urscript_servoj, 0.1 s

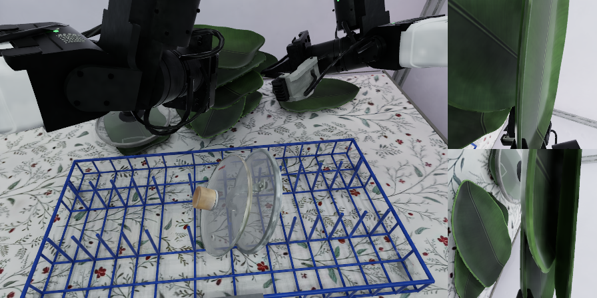R joints 17 127 103 -9 -43 -108, 530 -115 181, 38 83 -41, 27 33 91, 2. L joints -51 115 102 -16 -26 -105, 425 -2 262, 84 -33 -43, 41 -14 90, 2. Camera 37 -11 486, 69 -1 -73, -6 -100 -3
servoj([0.2980, 2.2192, 1.7902, -0.1633, -0.7487, -1.8859]) # right
rq_move(249) # right
servoj([-0.8851, 2.0029, 1.7812, -0.2807, -0.4489, -1.8277]) # left
rq_move(249) # left

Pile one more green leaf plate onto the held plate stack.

rq_move(255) # right
servoj([-0.9106, 2.0699, 1.8458, -0.2932, -0.5087, -1.8424]) # left
rq_move(255) # left
